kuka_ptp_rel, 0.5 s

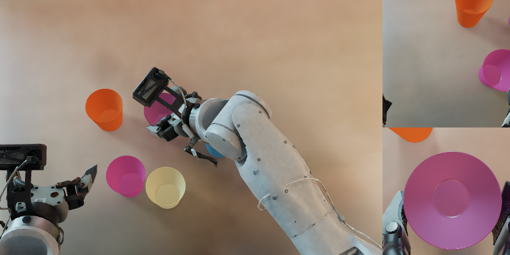R joints -46 -94 65 -62 -78 -20 53, 583 39 82, 49 50 -72, 71 -70 0, 86. L joints 88 -85 -93 -126 78 -7 -63, 462 238 199, 82 -13 -56, -15 -99 1, 121. Camera 191 50 994, 36 -7 -93, -18 -98 0

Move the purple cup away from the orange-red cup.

R: PTP_REL {A1 0.17, A2 -0.09, A3 0.33, A4 -1.35, A5 0.40, A6 0.06, A7 1.58}
R: GRIP(58.4)
